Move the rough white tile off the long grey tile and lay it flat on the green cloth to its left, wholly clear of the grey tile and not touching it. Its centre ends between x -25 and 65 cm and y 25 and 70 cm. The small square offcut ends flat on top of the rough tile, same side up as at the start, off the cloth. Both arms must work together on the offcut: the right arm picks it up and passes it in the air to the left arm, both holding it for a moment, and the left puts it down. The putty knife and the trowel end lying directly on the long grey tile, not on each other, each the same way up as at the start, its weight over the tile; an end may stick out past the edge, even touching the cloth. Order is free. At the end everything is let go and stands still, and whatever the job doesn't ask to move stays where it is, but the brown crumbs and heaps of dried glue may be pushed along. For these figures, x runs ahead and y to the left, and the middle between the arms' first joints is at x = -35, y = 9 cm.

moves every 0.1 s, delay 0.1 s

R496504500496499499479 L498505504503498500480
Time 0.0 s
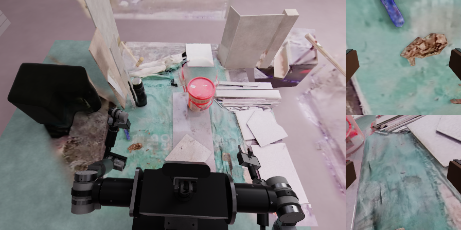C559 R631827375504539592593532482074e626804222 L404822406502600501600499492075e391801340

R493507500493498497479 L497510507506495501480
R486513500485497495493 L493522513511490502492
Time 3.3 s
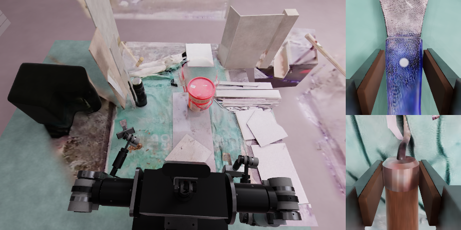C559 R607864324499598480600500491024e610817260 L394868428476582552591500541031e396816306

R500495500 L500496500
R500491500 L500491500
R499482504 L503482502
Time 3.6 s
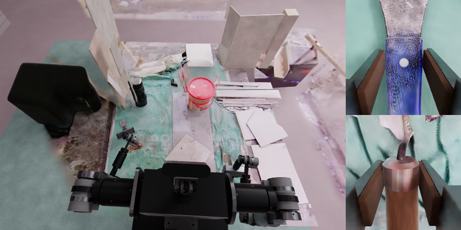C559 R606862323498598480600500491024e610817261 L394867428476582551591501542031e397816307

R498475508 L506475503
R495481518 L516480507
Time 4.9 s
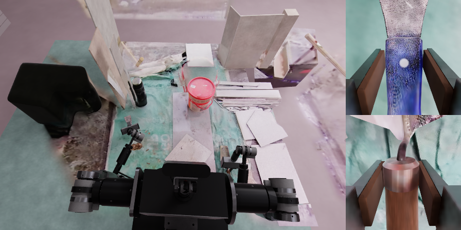C559 R602853337500598480600500498024e611818280 L407857433479582553593500536031e403815313

R485498545500480500490 L535495515500514500490
R482498553500477500490 L537495515500514500490
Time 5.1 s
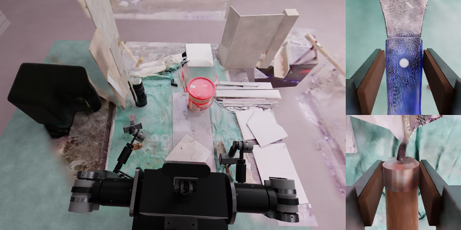C559 R599853349503598479599500516024e611817292 L417856436486582555597500523031e403814316

R481497556501477500490 L538495516500514500490
R480497557501477500490 L538495516500515500490
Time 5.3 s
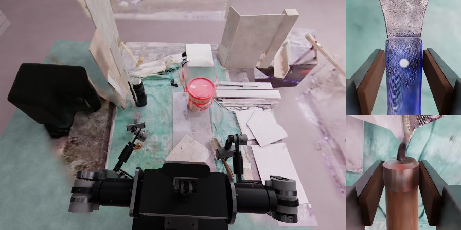C559 R596853358506598480596500529024e611815300 L423855439491582556599500515031e403813318

R480498557500478500490 L537494516501515500490
R481498556500479500490 L537494516501515500490
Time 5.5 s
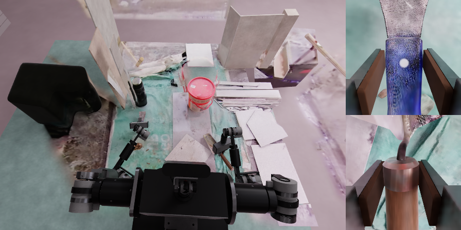C559 R593852371509598482589500546024e611811312 L432854442498582557600500503031e403812322

R481498556500480500490 L537495515500514500490
R480498556500480500490 L537495515500514500490
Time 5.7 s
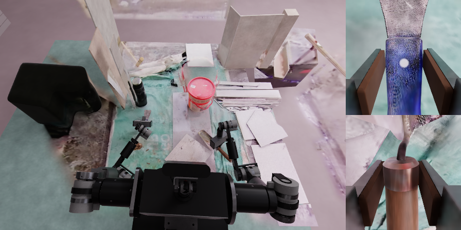C559 R589852383512598484580500560024e609806323 L441853445505582557600500492031e404810326

R481498555500481500490 L536494515500514500490
R481498554500481500490 L534494515500513501490e499487524
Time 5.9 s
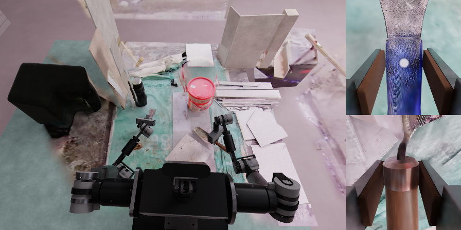C559 R584853399515598486567500574024e606797335 L451852448512582555598500478031e405807332

R484503543500485500490 L524496511500509501490
R488509532500490499490 L513497507500506500490
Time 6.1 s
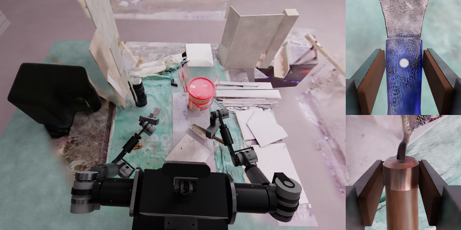C559 R582853407516598488559500581024e604791341 L457851450515582555596500472031e405805335

R494517516500494499490 L506499503
R499521503
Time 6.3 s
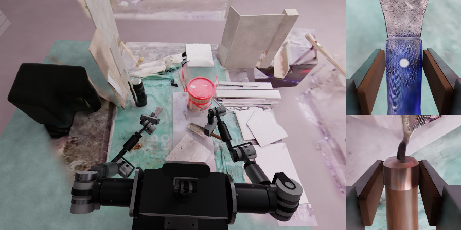C559 R580856413518598489554500584024e602787345 L459851451518582554595500469031e405804337

R500516499
R500509499
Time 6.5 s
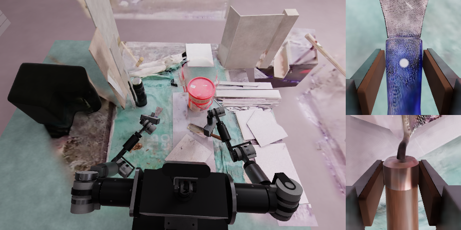C559 R580860414518598489553499585024e601786346 L459850451518582554595500468031e405804337

R500504500500500500526
R500501499500500500526
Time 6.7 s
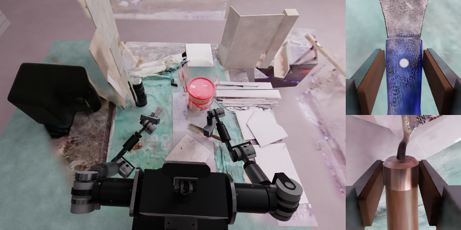C559 R580862414518598489553500585030e601786346 L459850451518582554595500468031e405804337

R500500499500500500514
hold
